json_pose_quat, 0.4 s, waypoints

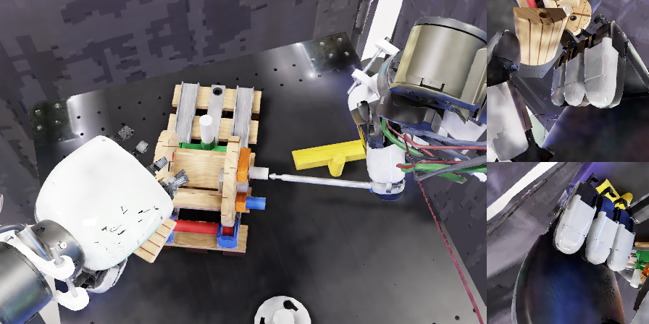R 412 -166 108, -36 38 -85, -81 33 49, 11, tips 33 88 68, 33 51 73, 25 75 6, 39 75 -6, 52 74 -22. L 421 114 169, 12 -27 -96, 63 -72 28, 45, tips 22 -104 71, 21 -32 73, 23 -72 9, 39 -70 -3, 56 -67 -12. Camera 171 74 698, 47 -14 -87, -29 -96 0
{"right": {"position": [0.412, -0.166, 0.108], "rotation": [0.055, 0.513, -0.814, -0.267], "gripper": 0.011, "thumb": [0.033, 0.088, 0.068], "index": [0.033, 0.051, 0.073], "middle": [0.025, 0.075, 0.006], "ring": [0.039, 0.075, -0.006], "little": [0.052, 0.074, -0.022]}, "left": {"position": [0.421, 0.114, 0.169], "rotation": [0.148, 0.928, 0.341, 0.009], "gripper": 0.045, "thumb": [0.022, -0.104, 0.071], "index": [0.021, -0.032, 0.073], "middle": [0.023, -0.072, 0.009], "ring": [0.039, -0.070, -0.003], "little": [0.056, -0.067, -0.012]}}

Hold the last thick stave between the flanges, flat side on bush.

{"right": {"gripper": 0.000}, "left": {"position": [0.489, 0.041, 0.170], "rotation": [0.103, 0.838, 0.528, -0.088], "gripper": 0.000, "index": [0.021, -0.031, 0.074]}}
